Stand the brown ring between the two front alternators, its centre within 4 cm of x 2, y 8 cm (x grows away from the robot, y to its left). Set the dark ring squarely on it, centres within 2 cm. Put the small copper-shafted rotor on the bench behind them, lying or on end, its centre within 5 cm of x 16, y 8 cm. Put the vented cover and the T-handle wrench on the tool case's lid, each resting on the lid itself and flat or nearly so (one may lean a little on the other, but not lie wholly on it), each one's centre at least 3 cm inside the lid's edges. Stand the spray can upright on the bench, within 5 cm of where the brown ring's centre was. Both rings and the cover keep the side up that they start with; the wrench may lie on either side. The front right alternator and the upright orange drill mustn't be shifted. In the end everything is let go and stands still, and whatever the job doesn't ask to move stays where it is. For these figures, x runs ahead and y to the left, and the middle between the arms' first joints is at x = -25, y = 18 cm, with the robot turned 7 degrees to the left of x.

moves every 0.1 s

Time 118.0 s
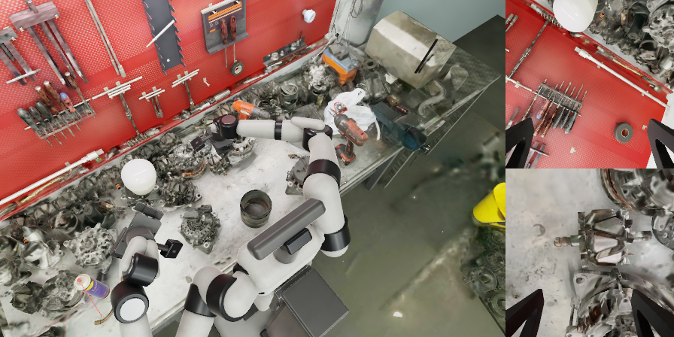C559 R470768432494600498451499587069e551700398 L424697329454562563452542423090e452725234

R497508501497502500500
R497508501497502500500
R497508501
R496508501498501500500
R498507498
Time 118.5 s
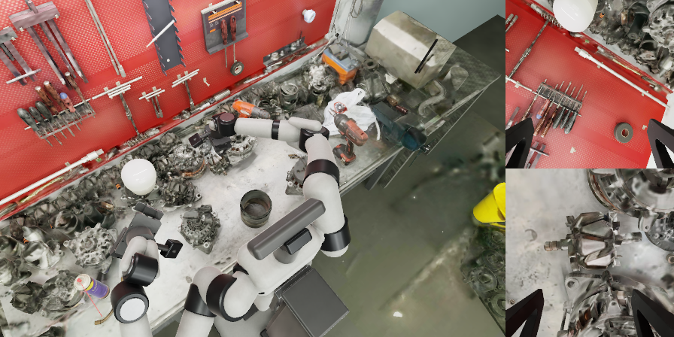C559 R468769435492600498454498589069e549701398 L424697329454562563452542423090e452725234

R500507496
R501507496
R502507496
R502507496
R502507496
R501505497
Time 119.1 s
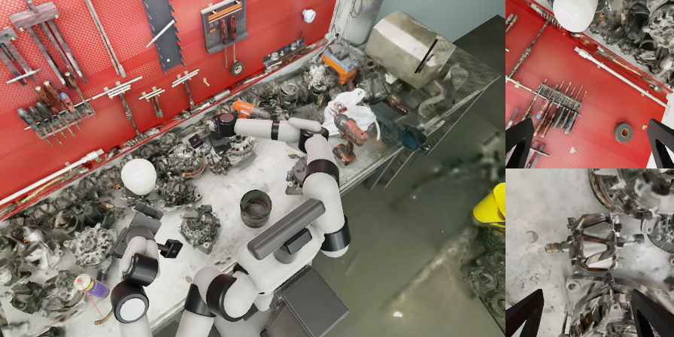C559 R468770434493600497454499589069e549702398 L424697329454562563452542423090e452725234

R501504498
R500502499
hold
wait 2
R499510502499496502500
R497520503498492503500
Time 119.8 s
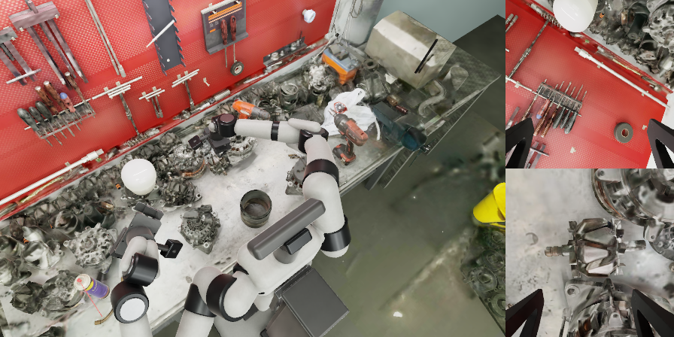C559 R468772434491600495450500586069e549703398 L424697329454562563452542423090e452725234

R499529504498494503500
R499530504499496502500
R497526502499497502500
R497521501
R498516502
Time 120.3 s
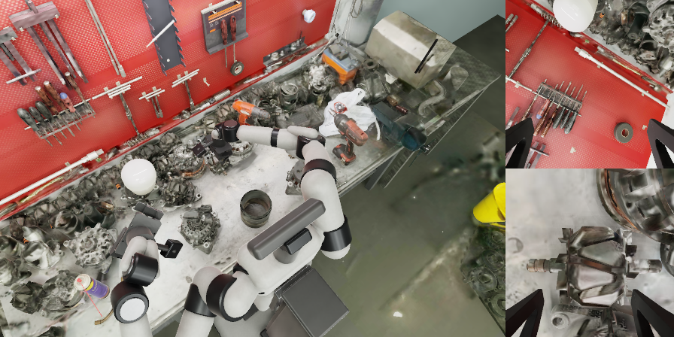C559 R468786435490599492444501583069e548711398 L424697329454562563452542423090e452725234

R498509501
R498507501
R498506502
R499507502
R499507502
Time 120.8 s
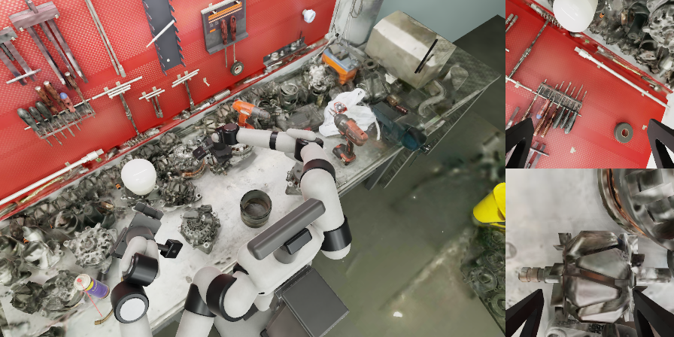C559 R467790435490599492444501583069e547713397 L424697329454562563452542423090e452725234

R498506502
R498506502
R499506502
R499503502
R499500502
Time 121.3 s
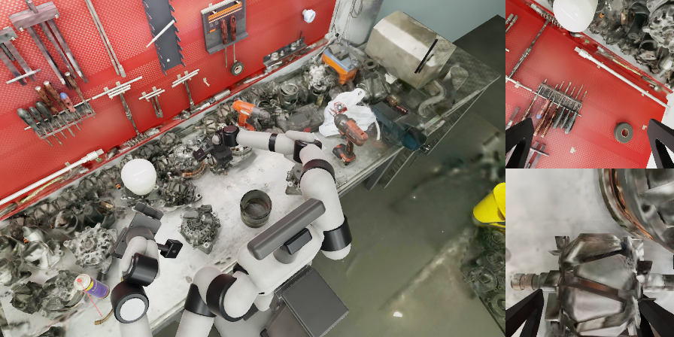C559 R468793435490599492444501583069e546715397 L424697329454562563452542423090e452725234

R498499502
R498498503
R500499502
hold
hold
hold
